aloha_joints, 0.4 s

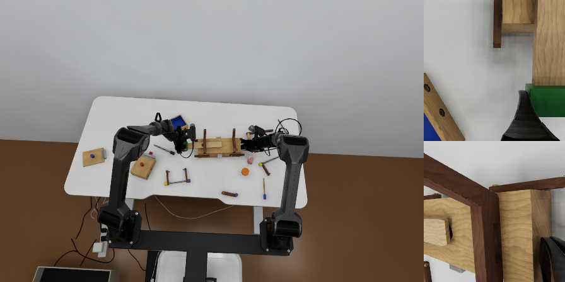R joints -2 142 -78 70 40 -60, 432 -188 47, 22 59 -77, 1 -79 -61, 0. L joints -18 133 -79 -29 33 91, 412 111 71, 3 -26 -97, -99 -11 0, 44. Camera -146 -27 1200, 47 0 -89, 5 -100 2
[-0.311, 2.314, -1.381, -0.501, 0.568, 1.581, 0.44, -0.029, 2.472, -1.359, 1.214, 0.707, -1.045, 0.00]

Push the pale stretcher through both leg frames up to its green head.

[-0.385, 2.347, -1.455, -0.490, 0.589, 1.495, 0.00, -0.030, 2.474, -1.364, 1.209, 0.718, -1.040, 0.00]
